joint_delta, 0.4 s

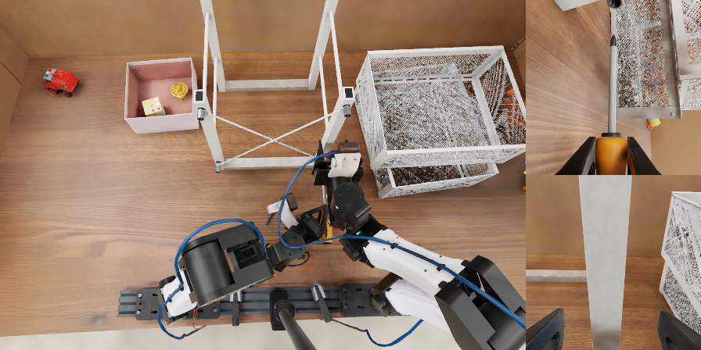R joints 36 75 19 48 36 4, 340 -127 187, 99 -1 -12, -1 -100 1, 59. L joints -69 116 26 75 -22 -82, 213 -113 67, 68 -69 -25, 1 -33 94, 20. Camera 19 47 893, 33 -1 -94, -2 -100 0

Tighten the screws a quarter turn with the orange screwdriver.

R475544531525465492501 L500500500500500500480
